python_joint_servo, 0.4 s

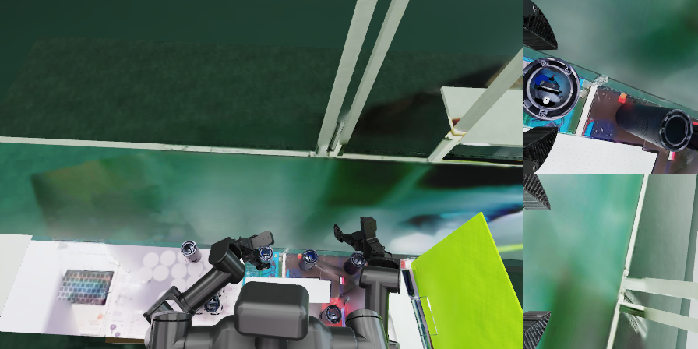R joints 11 -16 -16 -118 0 46 33, 477 -336 206, 79 22 -58, 29 -96 2, 105. L joints -14 22 -46 -113 -25 62 -56, 358 3 125, 14 -48 -87, -96 -28 0, 86. Camera -4 28 1489, 48 -1 -88, 1 -100 1
right.servo_j([0.189, -0.272, -0.276, -2.054, 0.006, 0.800, 0.581])
right.gripper.move(0.105)
left.servo_j([-0.241, 0.391, -0.797, -1.973, -0.441, 1.086, -0.973])
left.gripper.move(0.086)

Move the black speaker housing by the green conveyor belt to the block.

left.servo_j([-0.239, 0.389, -0.795, -1.967, -0.440, 1.082, -0.971])
left.gripper.move(0.083)
